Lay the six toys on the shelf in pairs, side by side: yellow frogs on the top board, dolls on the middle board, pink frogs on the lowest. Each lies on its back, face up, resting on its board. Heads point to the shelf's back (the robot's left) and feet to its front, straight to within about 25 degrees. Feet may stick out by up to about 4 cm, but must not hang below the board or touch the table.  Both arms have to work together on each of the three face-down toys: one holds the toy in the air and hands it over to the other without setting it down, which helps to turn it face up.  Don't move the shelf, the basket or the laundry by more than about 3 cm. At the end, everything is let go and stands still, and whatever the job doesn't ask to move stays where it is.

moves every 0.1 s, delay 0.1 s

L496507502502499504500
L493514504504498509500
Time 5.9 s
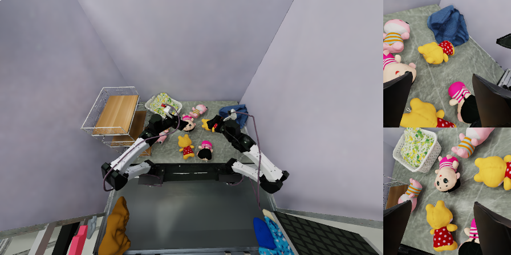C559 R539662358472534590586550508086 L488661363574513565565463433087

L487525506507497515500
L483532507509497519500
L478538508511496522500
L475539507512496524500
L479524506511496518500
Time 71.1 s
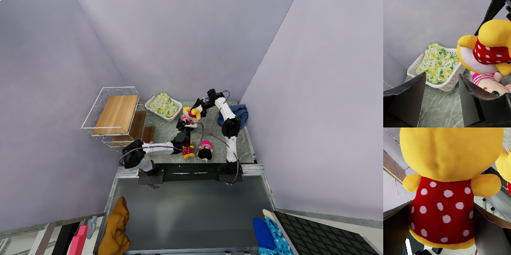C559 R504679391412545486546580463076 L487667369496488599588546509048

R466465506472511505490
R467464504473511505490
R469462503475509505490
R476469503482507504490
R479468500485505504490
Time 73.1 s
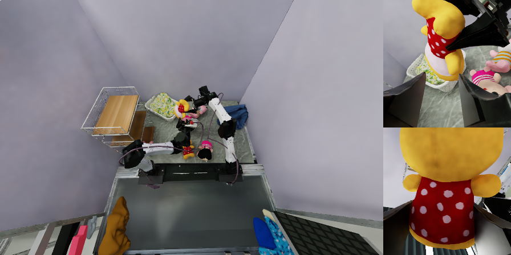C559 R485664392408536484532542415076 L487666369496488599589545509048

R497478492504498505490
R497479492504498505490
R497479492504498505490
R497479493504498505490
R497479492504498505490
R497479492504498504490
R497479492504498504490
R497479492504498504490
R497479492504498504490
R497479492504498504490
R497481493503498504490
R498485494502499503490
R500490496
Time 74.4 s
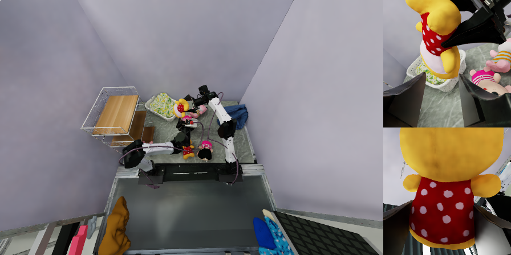C559 R484661391408534483532545416076 L487666369496488599589545509048

R501492498
R501492498
R501493498
R501494499
R501494499
R501494499
R501497499501500501490 L503506508499502500500
R500500500500500500490 L505510514497504500500
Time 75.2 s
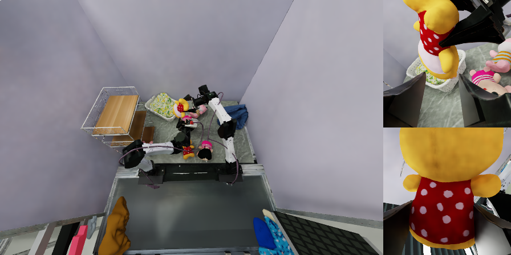C559 R484660390407534483532544416076 L487666369496488599589545509048

L505511514497504500500
L504509514497503501500
L503506513498502501500
L502504514
L500503513
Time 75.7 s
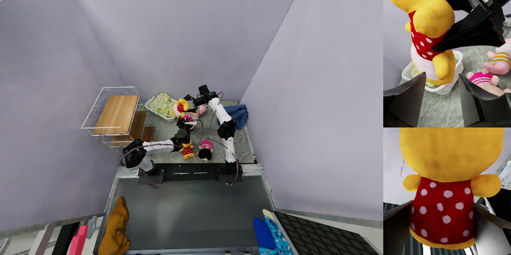C559 R484660390407534483532544416076 L487668375498489599589544507048

L501502508
L501502507
L501501507499500501500
L499501509
L499501508499499501500
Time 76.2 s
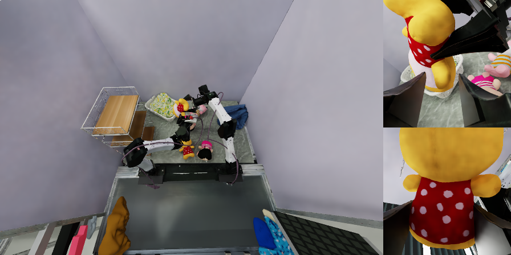C559 R484660390407534483532544416076 L487668379498489599589544506048

L499502505
L500502502
L500503500
L500502500
L500502500
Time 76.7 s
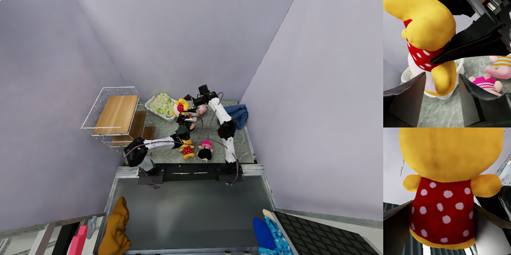C559 R484660390407534483532544416076 L487668381498490599589545507048

L500502500
L500502500
L500502500
L499502500
hold
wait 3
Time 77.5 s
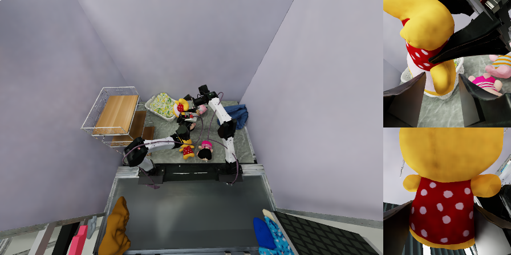C559 R484660390407534483532544416076 L487668381498490599589545506048

L499500500500499500460
L499500500500499500460
L499500500500499500463
L500500500500499500484
L500500500500499500484
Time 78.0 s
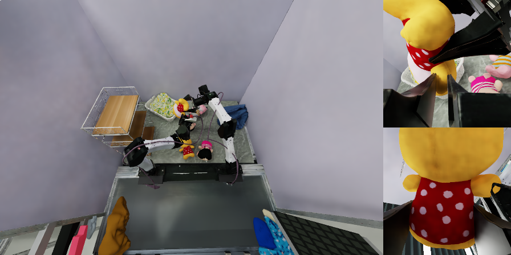C559 R484660390407534483532544416076 L487668381498490599589545506016

L500500500500500500485
R500501500500501500514
R500501500500500500511
R500501500500500500511
hold
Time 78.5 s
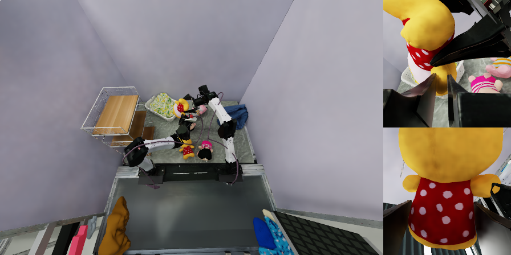C559 R484660390407534483532544416085 L487669381498490600589545506016

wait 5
R507506503
R514512506501499500500
R521525507505500495500
R526537507509500490500
R528546498510501484500 L495498499498498504490
R528554487510501478500 L491495498496497508490
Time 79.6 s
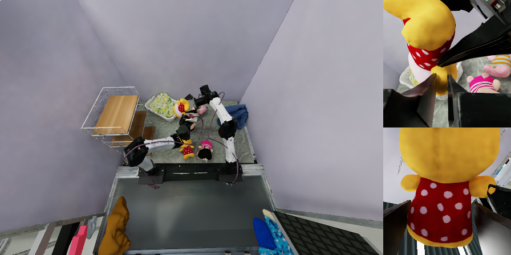C559 R488662391408535484533549419086 L488669381501491600588547504015

R523547483508500479500 L490492498496497507490
R523543476510499478500 L484478498497496507490
R522545470509496477500 L479463498498496507490
R521545468506495478500 L479458498500496505490
R522550464505493476500 L476442497502497504490
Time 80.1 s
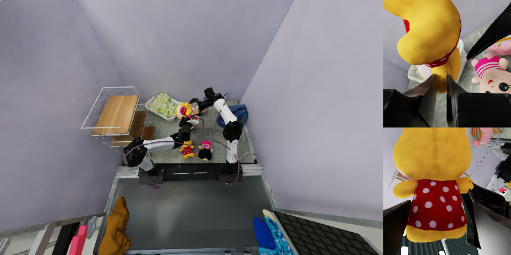C559 R497671389414551495537555425087 L488676379502504600577564496014

R524559461504492473500 L473430497503497503490
R520560465499493475500 L476433499505497499490
R518560467496493476500 L479430501508497493490
R519559464496492476500 L477429499507498495490
R526552471503493477500 L476449491500500507490
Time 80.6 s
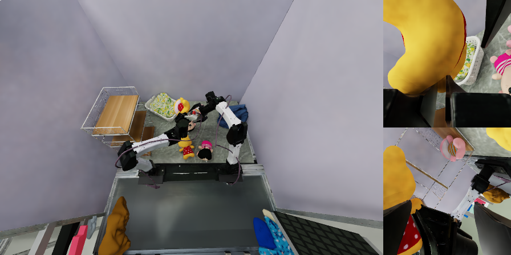C559 R502680379425566495550552431087 L481660379498505600573568498012

R528541479507496480500 L479468490496501513490
R530534481510495480500 L475472489494501517490
R531533482512495480500 L471472487493502519490
R529535484511495480500 L472473487493502519490
R530538484510495479500 L468469485493502519490
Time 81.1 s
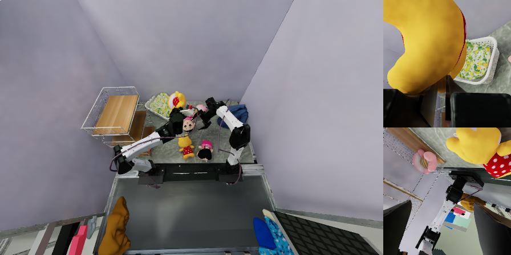C559 R510691369439579495563545437087 L473646376497507600566575496012

R530537487511494479500 L466469484493502521490
R531538488511494480500 L466471485493501522490
R532538488511494479500 L464471485493501522490
R533537488512494479500 L464471485494501521490
R533536489512494479500 L464471486494502520490
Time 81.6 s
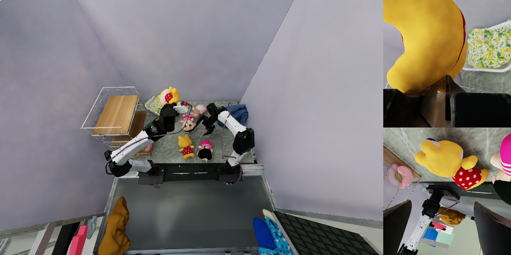C559 R519700362454589500574538445087 L463633372496513599552585491012

R534538488512493479500 L462471485495502519490
R536541488513493478500 L461471485495502518490
R531536492511494481500 L469479487496501515490
R529538494510494481500 L470481488497500512490
R527537497510495481500 L472483490498500510490
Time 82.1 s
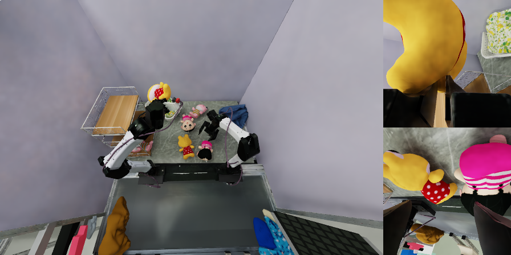C559 R528710354470595506584530454087 L450621369493516599538592488012

R524534498508496483500 L477487493498500508490
R521532497508495484500 L484491493499500506490
R518528499508495486500 L492495494500501504490
R517528498508495487500 L496498495500501504490
R516523499507496488500 L497498496
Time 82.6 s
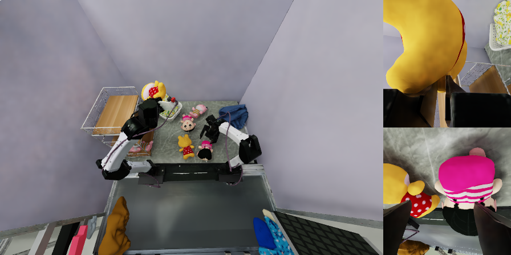C559 R532719350480597511589522461087 L444618367491517598533593487012

R515521500506497489500 L497498496
R514518501505498490500 L497498496
R514519499503498490500 L497498496
R514518498502498490500 L498498497
R514518497502498490500 L498499497
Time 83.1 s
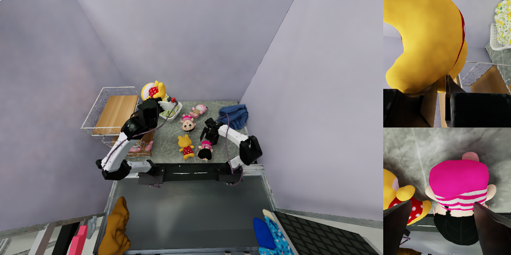C559 R533723349484598514591520464087 L444617367491517598532594487012

R514517498502498491500 L498500498
R514515501501500491500
R515512505500502492500
R514511506500502492500 L501502500
R514511505500502492500 L501502500
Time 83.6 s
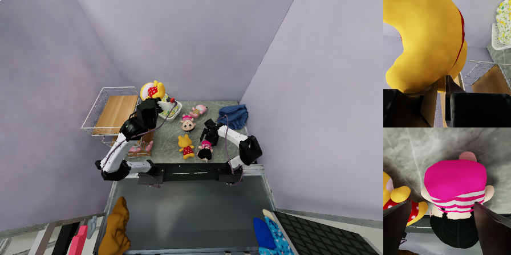C559 R533725347485598513592518465087 L443617366492516598531594487012

R513511505500501492500 L501502500
R513511505500501492500 L500502500
R513511505500501492500 L501502500
R512511505500501492500 L500502500
R512511505500501492500 L501502500
R512509504501501493500 L500502500
R510506504501501494500 L500502500
R510506504502501495500 L500502500
R510506504501501495500 L501502500
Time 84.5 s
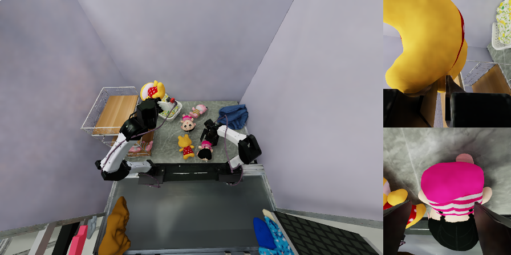C559 R534726348488598512592516465087 L443617366492516598531594487012

R510506504501501495500 L501502500
R510505504501501495500 L500502500
R510506504501501495500 L500502500
R510506504501501495500 L500502500
R509506504501501495500 L501502500
R509506504501501495500 L501502500
R509506504501501495500 L501502500
R509505504501501495500 L500502500
R509505504501501495500 L500502500
R509505503501500495500 L500502500
R508505503501500496500 L500502500
R507505503501500496500 L500502500
R507505502501500496500 L501503501
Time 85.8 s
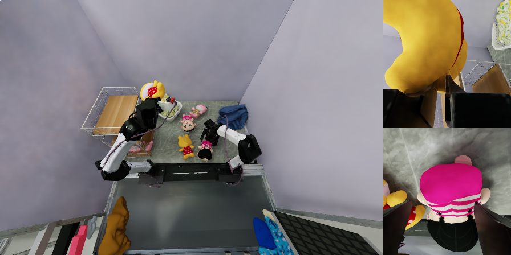C559 R535727348489598513592515465087 L443617366492516598531594487012

R507505502501501496500 L501502501
R507505502501501496500 L501502501
R507505502500500496500
R506505502500500497500
R507508504501501495500 L492496498501497504490
R508510507502502494500 L483491496502495508490
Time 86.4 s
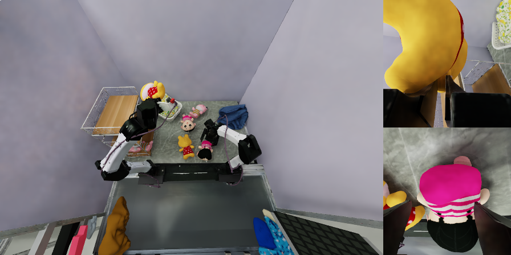C559 R535727348489598514592515465087 L443617366491516598531594487012

R508513509502502493500 L471487492503491512490
R508514509502502493500 L460483488504487514490
R507514509502502493500 L452483486503484515490
R507514509503502493500 L450484486503482515490
R507513508503502493500 L451488489501481515490
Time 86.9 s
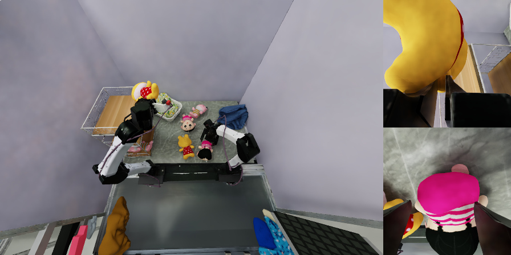C559 R536729350493599515593512465087 L433614363481513597517598490012

R507513508503502493500 L452493492498479516490
R507513507502502493500 L454496496496478515490
R507514507502503493500 L456499500495477514490
R507514506502503494500 L459504504494477513490
R507513506502503494500 L462507507493478512490
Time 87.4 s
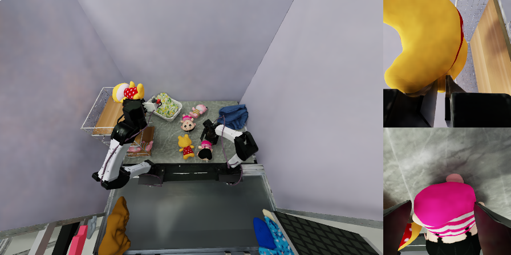C559 R537732353497599517593509464087 L414613359455511588502599488012

R506514505502503494500 L467512512492479509490
R506515503502503494500 L471515514492482507490
R506513501502503494500 L480512512495487505490
R505512498501502495500 L484512511496490503490
R505512495500502495500 L487510509498491502490
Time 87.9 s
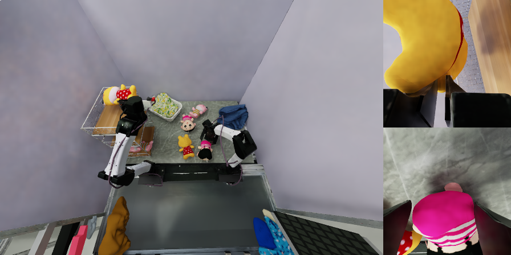C559 R537734355500598519593508463087 L402619363436515575495597476012

R505513494500502495500 L487509509499491501490
R505513494500502495500 L489510509499492501490
R506512494499502495500 L492506507499494501490
R506512495499502496500 L494505505500495501490
R506512494499502496500 L494505504501495501490
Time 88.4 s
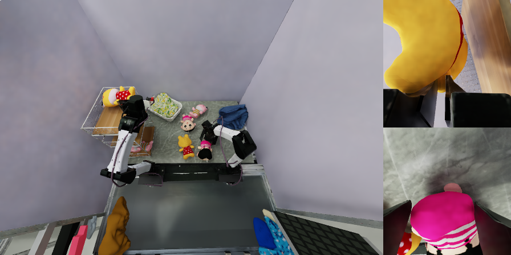C559 R536735354500598519593507463087 L399622365431517570495596472012

R506512493499502496500 L494507504500495501490
R506512492499502495500 L494508503500495501490
R505511492499501495500 L494506502500495501490
R506511492499501495500 L495505502501496501490
R506510493499501495500 L495501500502496500490
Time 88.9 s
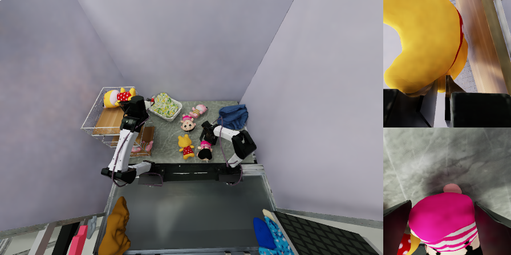C559 R536736353500598519593507463087 L398626366430518569495595470012

R507510494499502495500 L495499500502496500490
R507509494499502495500 L496497499502496500490
R508509494499502495500 L496497499502497500490
R508509494499502495500 L496497499502497500490
R508509494499501495500 L496497499502497500490
R508509494499501495500 L496497499502497500490
R508509494499501495500 L496497499502497500490
R507509495499501496500 L497497499502497500490
R507509495499501495500 L498497499502497500490
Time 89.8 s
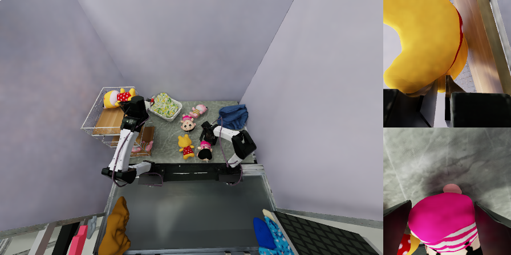C559 R536737353500598520593507463087 L398627366429518568495595469012

R507508495499501496500 L498497499502497500490
R506507495499501496500 L498497499502497500490
R506506496499501496500 L498497500502497500490
R506506496499501497500 L498497500502498500490
R505506496499501497500 L498497500502498500490
R505506496499501497500 L498498500502498500490
R505506496499501497500 L498498500502498500490
R505506496499501497500 L498498500502498500490
R505505497499501497500 L498498500502498500490
R505505497499501497500 L498498500
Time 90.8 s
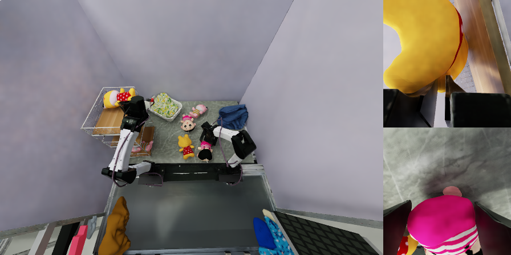C559 R537738352502598519593506463087 L397626366429518568495595470012

R504503498 L498499499
R503502498 L498499499
R502502498 L498499499
R502502498 L498499499
R502502498 L498499499
R502502498 L498499499
R503502498 L498499499
R501502497500499499500
R499501495500498500500
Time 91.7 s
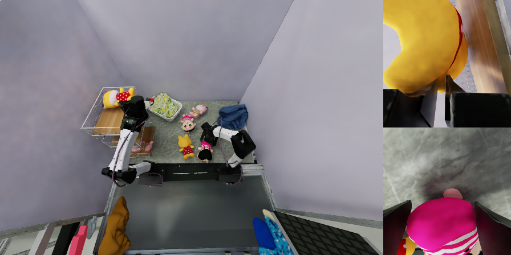C559 R537739352503598519592504462087 L397626366428517568495596471012

R496501495500497501500
R495500495500496502500
R494499495501496503500
R493498495501495503500
R494497496501496503500 L500501501
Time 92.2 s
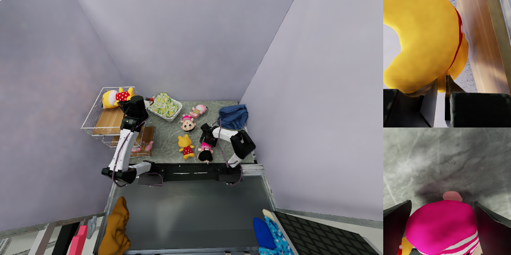C559 R537740350504598518593503464087 L397626366428517567496596472012

R494495499501497504500
R495494501502498504500
R495494501502498504500 L501501501
R495494501501498504500 L501502502
R495493501501498504500 L501501501
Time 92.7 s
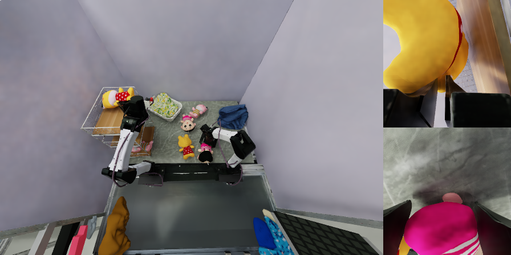C559 R537741349503598518594503465087 L397626366428517567496596472012

R495493501501498503500 L501501501
R495493501501498503500
R495493501501498503500
R495493501501498503500
R495493501501498504500
R495493501501498503500
R496494501501498503500
R497496501
R497497501
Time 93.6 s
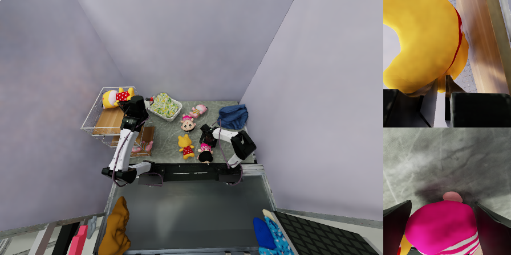C559 R536740349502598519594505466087 L397626366428517567496596471012

R497497501
R497497501
R498497501
R498497501
R498497501
R498497501
R498497501
R498498501
R499498501
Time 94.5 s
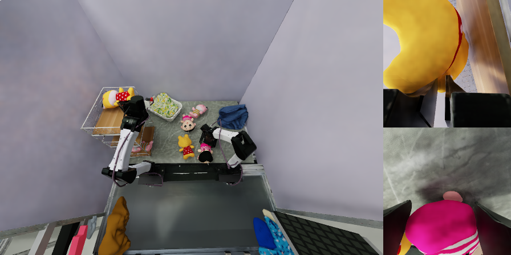C559 R536739349501598519594506467087 L397626366428517567496596471012

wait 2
R500494502
R501487503
R501477499496498498500
R500468496493495495500
R497469491490493493500
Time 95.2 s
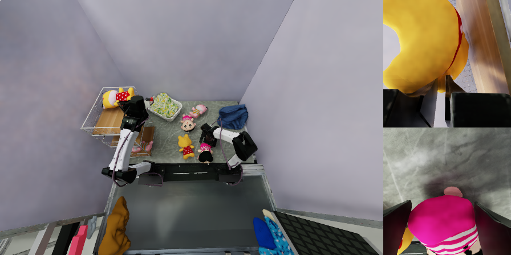C559 R535736349500598519595506469087 L397626366428517567496596471012

R498475484487492491500
R501489478487493491500
R504500478489496492500
R507504483492498494500
R506503490494500495500
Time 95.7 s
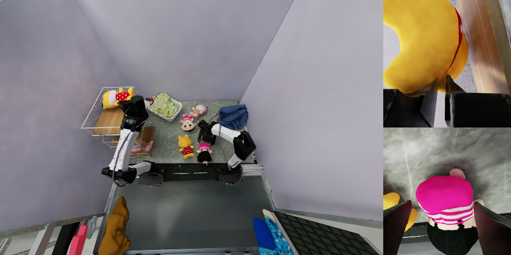C559 R532727347503599512597500476087 L397626366428517567496596471012

R504503494495500496500
R503503495496500497500
R502503496497500497500
R502503497497500497500
R502503497497500497500
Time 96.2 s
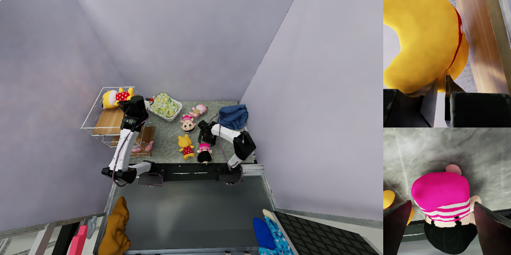C559 R533727346504599510597499476087 L397626366428517567496596471012

R502503497497500497500
R502503497497500497500
R502503497497500497500
R501503498497500498500
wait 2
R499498501
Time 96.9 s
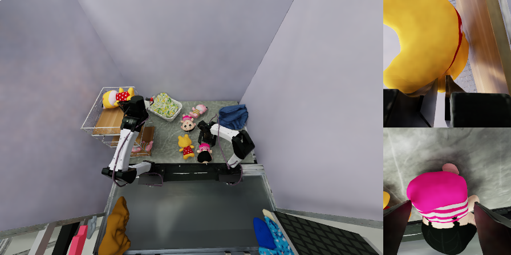C559 R534729345507600507597495476087 L397626366428517567495596471012

R499498501
hold
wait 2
R494500499500496500500
R488500497500491500500
R488503497500490500500
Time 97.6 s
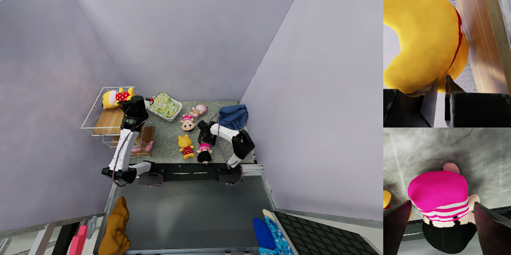C559 R533728345506600508597496477087 L397626366428517567495596471012

R491505497499492499500
R497508499500496499500
R498509502
R499511503
R500515502
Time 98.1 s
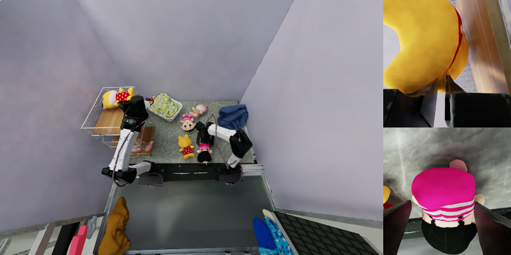C559 R531729343507600506599494485087 L397626366428517567495596471012

R501518502
R503521501
R504519500
R503518501
R503518502
